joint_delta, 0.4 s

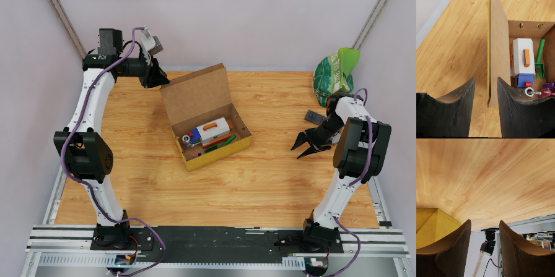R joints -15 115 83 -74 -19 49, 298 -297 64, -18 38 -91, -91 -41 1, 38. L joints -2 111 114 -51 55 40, 462 169 274, 36 -83 -43, -91 -42 3, 27. Camera -162 10 956, 50 2 -87, 1 -100 -1

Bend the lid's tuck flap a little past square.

R500500500500500500499 L495458434555481509501
